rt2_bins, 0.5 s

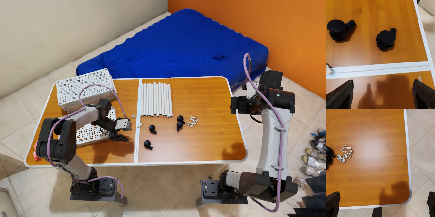R 274 -354 313, 47 0 -88, -2 -100 -1, 90. L 239 165 93, -12 -68 -72, -99 5 12, 62. Camera -137 -37 947, 53 2 -85, 2 -100 -1

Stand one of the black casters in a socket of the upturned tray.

0 128 128 128 128 128 128 0 134 104 117 123 108 88 78
